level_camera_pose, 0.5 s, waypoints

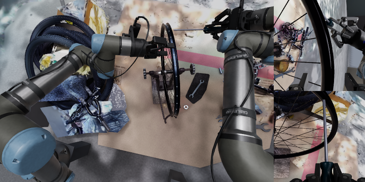R 257 619 434, -65 66 38, 5 -46 89, 24. L 66 576 317, 93 35 7, 35 -94 2, 62. Camera 1227, -13 97 23, 99 13 0
R564655359435566538505454589024 L516644329593535507535406502062

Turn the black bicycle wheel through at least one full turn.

R564654358435566538505453588000 L519644329594534507534406503062
